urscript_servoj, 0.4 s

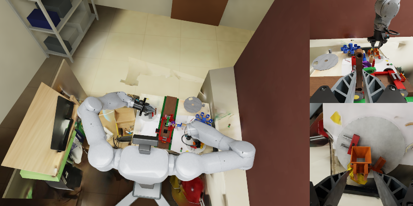R joints 0 -15 -37 -120 -14 44 65, 257 -347 71, -1 -30 -95, 99 14 -5, 39. L joints 1 -58 48 -71 -92 -38 -54, 414 -3 184, -11 -96 -26, -99 12 0, 9. Camera -155 -47 1355, 48 3 -88, 10 -99 2
servoj([-0.0061, -0.2568, -0.6444, -2.0943, -0.2448, 0.7641, 1.1321]) # right
rq_move(133) # right
servoj([0.0093, -1.0203, 0.8442, -1.2369, -1.6140, -0.6563, -0.9446]) # left
rq_move(226) # left

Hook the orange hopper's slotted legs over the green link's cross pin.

servoj([-0.0193, -0.2606, -0.6477, -2.0841, -0.2392, 0.7564, 1.1153]) # right
rq_move(132) # right
rq_move(255) # left
